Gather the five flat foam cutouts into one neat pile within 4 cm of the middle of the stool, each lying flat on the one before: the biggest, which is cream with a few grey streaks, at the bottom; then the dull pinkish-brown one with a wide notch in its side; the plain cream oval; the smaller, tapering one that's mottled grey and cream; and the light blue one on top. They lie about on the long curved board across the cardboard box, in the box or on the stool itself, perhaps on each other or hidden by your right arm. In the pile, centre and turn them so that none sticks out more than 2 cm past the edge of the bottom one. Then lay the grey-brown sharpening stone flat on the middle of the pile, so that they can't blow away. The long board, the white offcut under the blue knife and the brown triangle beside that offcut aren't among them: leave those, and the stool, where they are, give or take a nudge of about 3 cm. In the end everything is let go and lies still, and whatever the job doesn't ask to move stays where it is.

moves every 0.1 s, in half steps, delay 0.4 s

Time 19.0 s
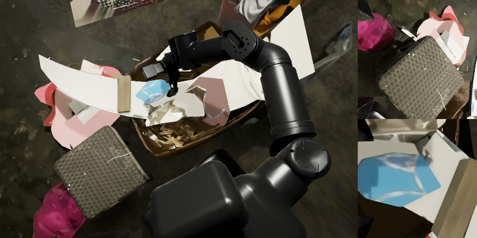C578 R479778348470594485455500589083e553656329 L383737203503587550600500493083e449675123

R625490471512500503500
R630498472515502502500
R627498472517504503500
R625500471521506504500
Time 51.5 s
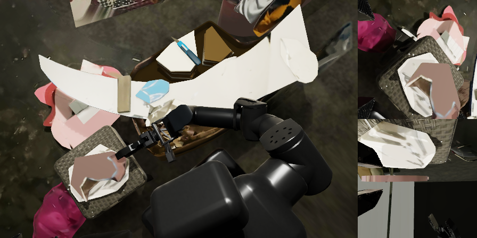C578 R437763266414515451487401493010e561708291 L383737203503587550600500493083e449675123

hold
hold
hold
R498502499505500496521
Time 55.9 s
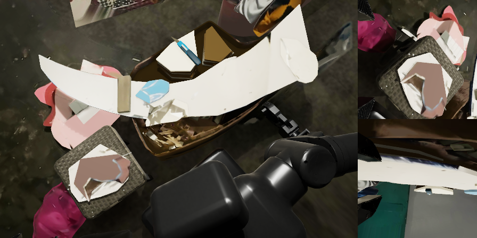C578 R593765324446528579477404518030e637662269 L383737203503587550600500493083e449675123

R623500547505526503500
R618510544505524503500
R612522543505522503500
R574534536503514502500
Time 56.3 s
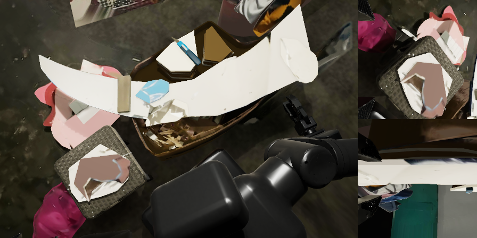C578 R618766333465524590485403520030e637665264 L383737203503587550600500493083e449675123

R538540533503506499500
R508528537
R499512544502502501500
R496502530
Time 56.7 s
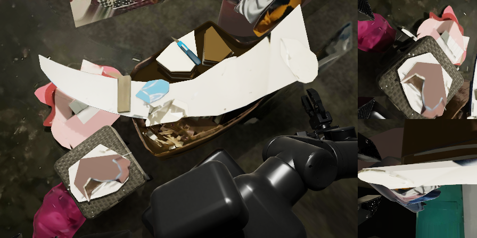C578 R640769341479522595491402520030e634673263 L383737203503587550600500493083e449675123

R497498512
hold
hold
hold
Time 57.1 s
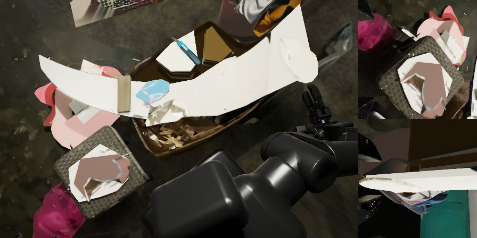C578 R643774348480521596491402520030e628683265 L383737203503587550600500493083e449675123

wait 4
R504502505500500500506
R506504509501500498506
R506504509501500498505
R504506509
R504506512
R504506509
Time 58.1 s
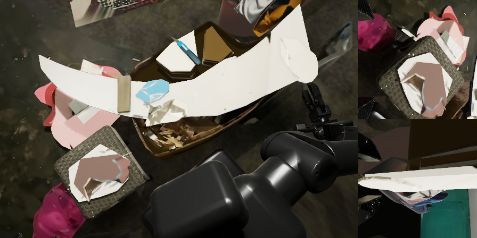C578 R643774349480521596491402519033e627684266 L383737203503587550600500493083e449675123

R502504508
R498504511
R496502510
R495502511
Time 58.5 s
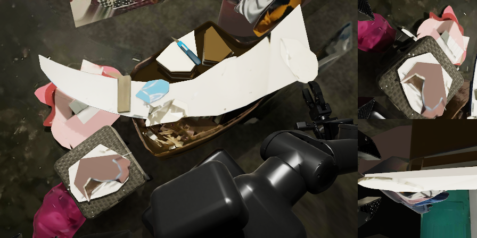C578 R644774351480520596491402519036e625686268 L383737203503587550600500493083e449675123

R496502514
R497500512
R497500512
R495502511
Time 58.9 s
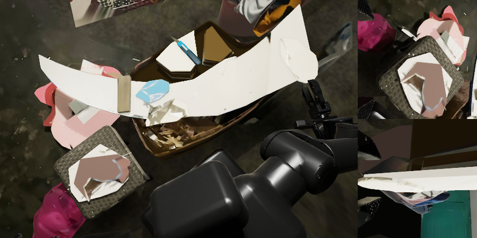C578 R644775353481520596491402519036e624687269 L383737203503587550600500493083e449675123

R495500511
R497500505
hold
hold
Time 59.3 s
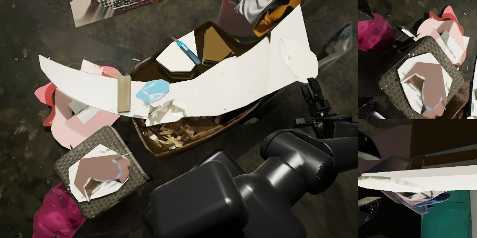C578 R644775356481520596491402519036e623688270 L383737203503587550600500493083e449675123

hold
hold
R500502500500500500464
R500500500500500500464
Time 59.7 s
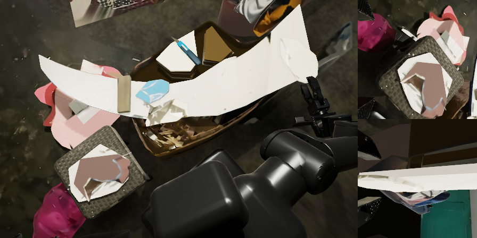C578 R643775357480520596491402519036e623688271 L383737203503587550600500493083e449675123

R500500500500500500473
R498504499499500502487
R498504499499500502487
R499504497498500499487
R499506494
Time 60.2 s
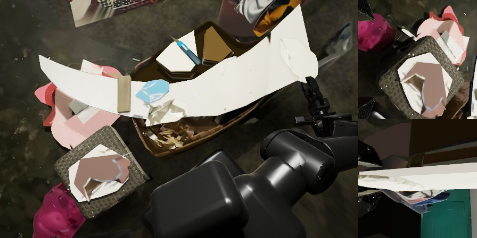C578 R643774357481520596491402518014e623688271 L383737203503587550600500493083e449675123

R499506494
R500506496
R500506496
R500506496
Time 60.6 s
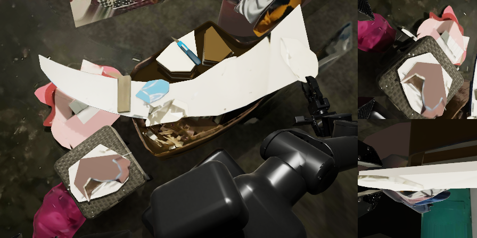C578 R643774357481519596491402518014e623688271 L383737203503587550600500493083e449675123

R499506494
R499506494
R498506496
R499506497
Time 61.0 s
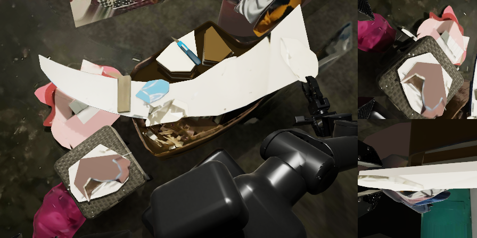C578 R643774357481520596491402518014e623688271 L383737203503587550600500493083e449675123

R499506497
R499490494505500503490
R499474494511500505490
R500460493514500504490
R500454493515500502489
R486440489514498504490
R472426488514498504491
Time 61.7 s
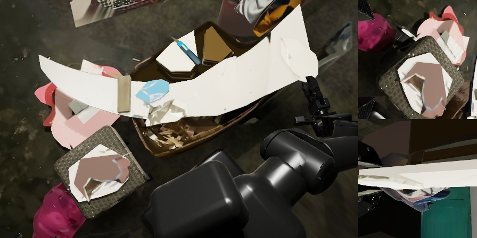C578 R643773357480517597492402516012e623688271 L383737203503587550600500493083e449675123

R432440470507488504491
R396460455501480503491
R376478445499476502491
R372486445499476502491e516470474
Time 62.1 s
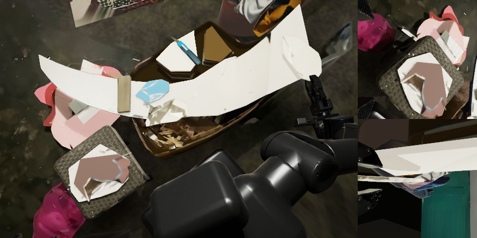C578 R642762355480507598493400506010e628681268 L383737203503587550600500493083e449675123

R373492443498474503491e508484475
R378492446500474504491
R377494448501470503491
R376498445499468502491
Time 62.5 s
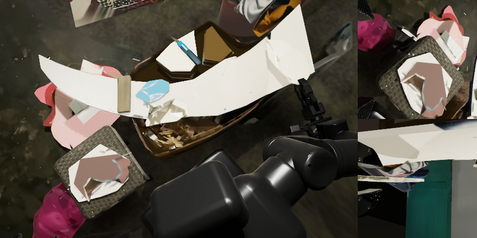C578 R622756347467506594493400504010e635669265 L383737203503587550600500493083e449675123

R376500445497468501491
R375498444497468501491
R375496444498466503491e496508510
R374496446498466503491e494512513
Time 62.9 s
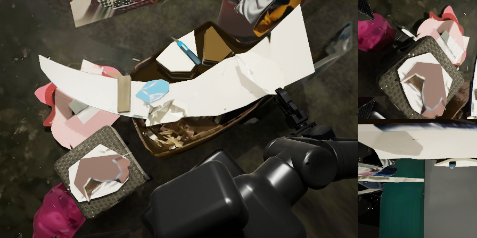C578 R597755336448506585493400503010e636667263 L383737203503587550600500493083e449675123

R377496448499466502491
R374494446499464502491
R375494447499464502491
R375494447499464502491
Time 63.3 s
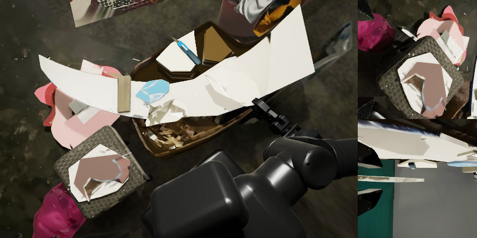C578 R572755324429508570492400503010e636667265 L383737203503587550600500493083e449675123

R374494446499462502491
R374494446498462503491
R373492448498462503491
R373492448499464502491
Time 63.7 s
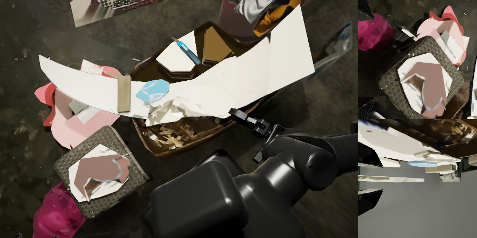C578 R547756313414510549490401502010e634670270 L383737203503587550600500493083e449675123

R373490448501464503491
R374490446501464503491
R374492449499464502491
R376492450499466502491
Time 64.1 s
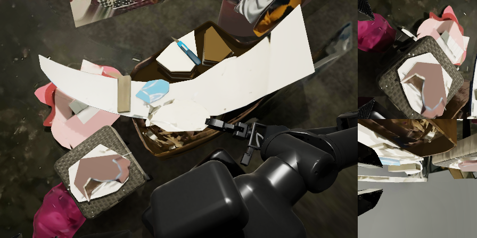C578 R522756301404511524489401501010e629677276 L383737203503587550600500493083e449675123

R376492450501468503491
R374492449501468503491
R374494449500468500491
R375494451500470500491
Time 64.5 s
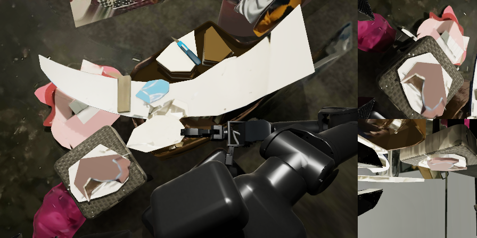C578 R497756289401511499489401499010e620687281 L383737203503587550600500493083e449675123

R379494452501472503491
R384496455502476501491
R394500459500478500491
R402498461500480500491
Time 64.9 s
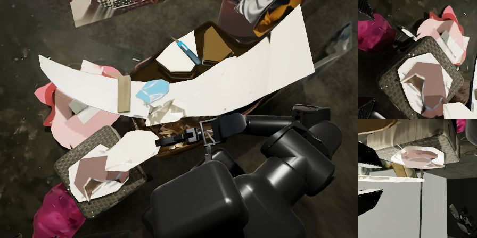C578 R473756278404512476489401497010e604699285 L383737203503587550600500493083e449675123

R415504467500484500491
R423504469500488500491
R442522476502492497491
R454536483503496495491
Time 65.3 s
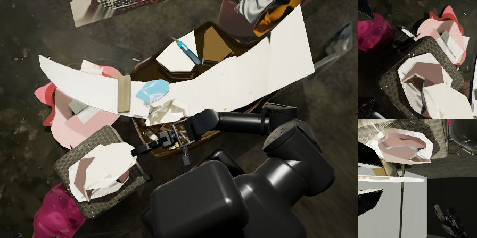C578 R451755268409511460490401495010e583707288 L383737203503587550600500493083e449675123

R478544494504498493491
R492540498504500493491
R499534502504500493491
R498526499
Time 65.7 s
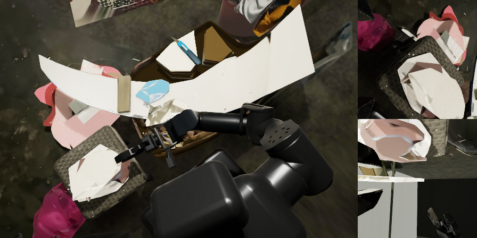C578 R437758262412513453489401493010e567710288 L383737203503587550600500493083e449675123

R497512501
hold
R497496501
R497496501
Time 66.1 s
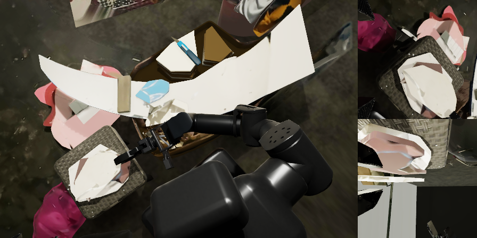C578 R435766261414519453484402491010e562710287 L383737203503587550600500493083e449675123

R497496501
R497496501
R497496501
R497496501
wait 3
R500502500502500492521 L500500500500500500486
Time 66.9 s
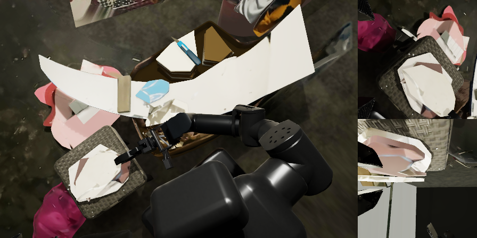C578 R435767261414519453484402490010e561710287 L383737203503587550600500493083e449675123

R500504500506500487521 L500500500500500500486
R500500500508500486518 L500500500500500500487
R503504499509500485508 L500500500500500500493
R503504499508500484500 L518500520500502500500
R502504501508500484500 L535500543
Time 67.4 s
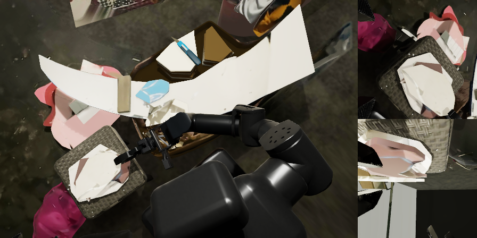C578 R435768261414523454480403489016e561710287 L383737203503587550600500493079e449675123

R502504501509500485500 L561500573501510498500
R500504500509500485500 L575498588501516498500
R503506502509500482500 L583498598501520498500
R509506505510500480500e502494513 L584498601501522498500
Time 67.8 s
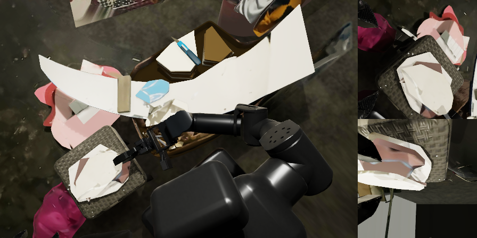C578 R435769261418536455469407483029e563710288 L385737205503587550600501493068e449675123

R531478519507500488500e534488525 L585498602501524498500
R556456532505500496500 L584498601500526500500
R566438557494510491500 L583498598502528501500
R560424570485520486500 L581498597503528499500
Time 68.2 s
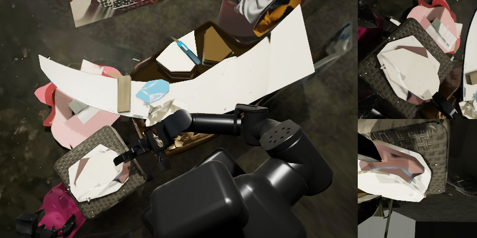C578 R436771261424549458456413477029e564709288 L399737222509587549599500483068e443676127

R563442593480526483500 L581498594501528498500
R571468602477530481500 L578496595501528498500
R579492612475534475500 L579496597502528501500
R581498608472536473500 L581496601503530499500
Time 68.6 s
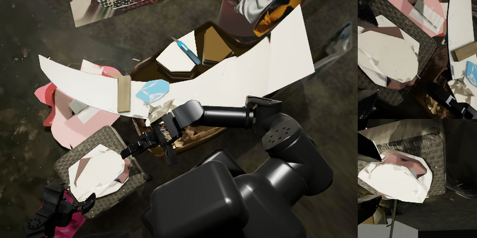C578 R446763270426555461448417481029e574706293 L416737242518586547594499466068e432677137

R581502608470538472500 L584496603503532499500
R580502610470538472500 L580496603502530501500
R579500609468538471500 L584498601500530500500
R580502610469540470500 L584498601501530498500
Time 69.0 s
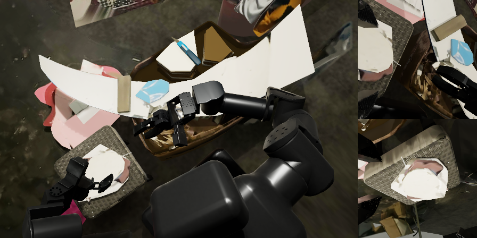C578 R460756290427559466435425509029e588701297 L432737260527586543586499449068e423682154

R582504611469540470500 L582500600503530499500
R581502608468540471500 L581502601502528501500
R581502613470540472500 L580518596500528500500
R582502611471538471500 L579534593501528498500
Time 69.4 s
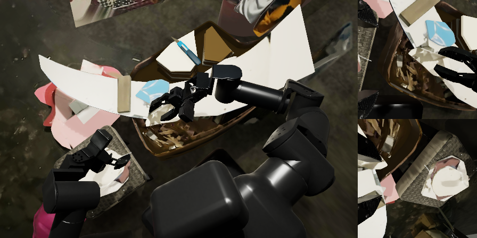C578 R476756311431566471429445544029e597695299 L448737280536585537573498432068e421687178

R581500613473534474500 L563568574500524500500
R578496614474532477500 L554592561500524500500
R573498606479528480500 L532612536500520500500
R564496598484524483500 L519618519500518500500
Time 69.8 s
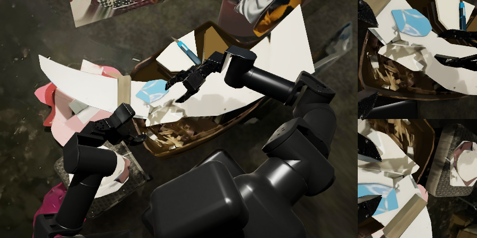C578 R492757332438574473436473572029e601690302 L464740299544585530558499419068e424688200

R553498577490516489500 L505610503497514501500
R542498561494508494500 L506596499497512501500
R523500531 L503570499500508500500
R507500511 L504556498
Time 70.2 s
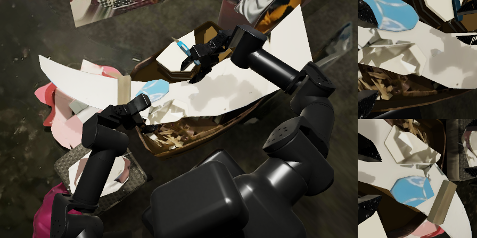C578 R507757353444578472450496587029e598686307 L473757310548584524545500410068e432691212

L503530499
L503510499
hold
hold
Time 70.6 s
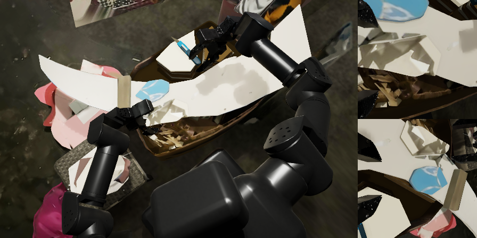C578 R514757363446579472456501590029e595685311 L474774311550584520538500407068e438694216

L501504503
L499510506
L500510504
L500510504499502502500
L500512504
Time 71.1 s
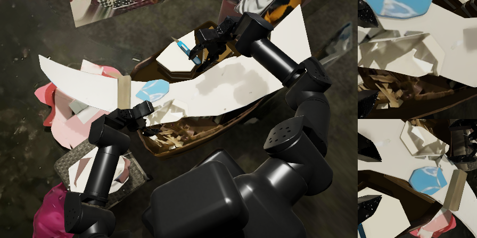C578 R514757363446579472455501589029e595685311 L474777310550584520538499407068e439695217

L500508504
L501508503
L502512504
L503510502e498492511
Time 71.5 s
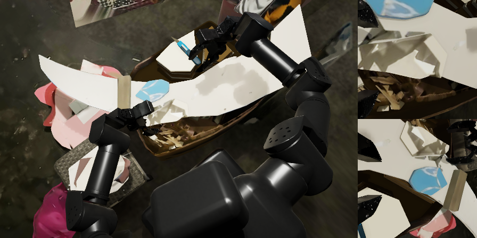C578 R514757363446579472455501589029e595685311 L474779311550585519537499407068e440695218

L503510502e496492510
L502512501
L500510500
L504504500
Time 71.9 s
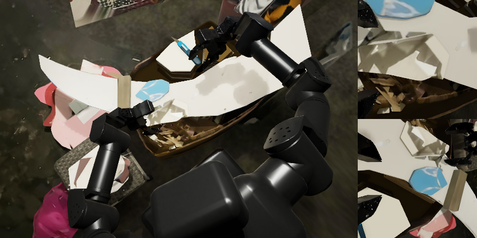C578 R514757363446579472455501589029e595685311 L474781312550585519537499407068e442694220

hold
hold
hold
L503500499500502500467
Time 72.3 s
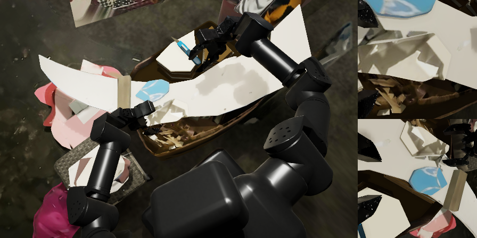C578 R514757363446579472455501589029e595685311 L474783312549585519537499407068e442694221

L503500499500502500467
L500500500500500500471
L501500498500500500480
L500500500500500500480
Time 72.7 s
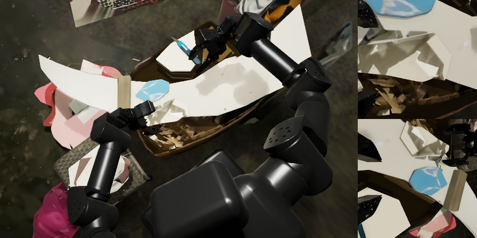C578 R514757363446579472455501589029e595685311 L474783312549585519537499407066e442694221

L498500499500500500480
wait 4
L497484498
L497468498
L484450483500496500490
L471440471500492500490
L442450438500484500490
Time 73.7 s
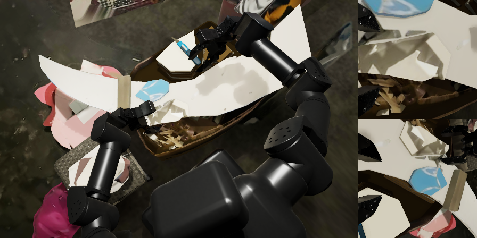C578 R514757363446579472455501589029e595685311 L474783312550585519536500407057e441693220

L426460415500478500490
L412482399499472502490
L415490398500470500490
L416498397500470500490
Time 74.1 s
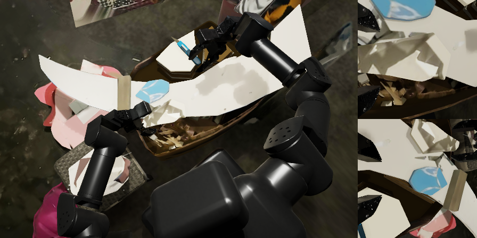C578 R514757363446579472455501589029e595685311 L470773307549585521540500408057e434692212

L411500396499468502490
L413500397499468502490
L414500396497468501490
L412502395497468501490e505466393
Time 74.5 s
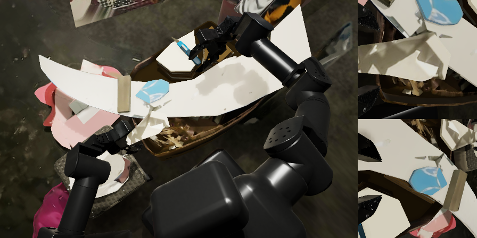C578 R514757363446579472455501589029e595685311 L453769288543585530557500418057e424691188

L411500396499468502490e508458399
L414502396499472502490
L414504396497474501490
L424508409498480499490
